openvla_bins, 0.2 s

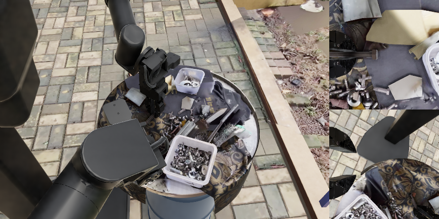R -81 164 704, -17 38 91, 88 -36 32, 45. L -36 11 1047, 0 64 77, 82 44 -37, 12. Camera 824, 0 -64 -77

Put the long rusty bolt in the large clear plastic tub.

128 128 128 128 128 128 109 127 121 120 126 132 131 0
